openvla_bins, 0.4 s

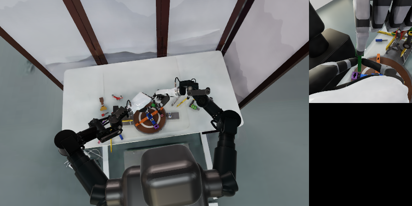R 2 14 1104, -56 82 15, -68 -55 48, 4, tips -28 138 180, -33 160 188, -34 130 137, -57 133 135, -75 133 133. L -7 10 1085, 66 32 68, 56 -81 -16, 16, tips 46 131 180, 53 164 188, 48 129 136, 70 130 131, 89 132 128. Camera 1244, -2 -36 -93

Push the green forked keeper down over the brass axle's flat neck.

129 127 128 128 128 128 62 127 127 129 127 131 129 128 128 128 128 128 128 128 128 128 128 127 128 128 128 128 0 128 128 128 128 128 128 128 128 128 128 128 128 128 128 128
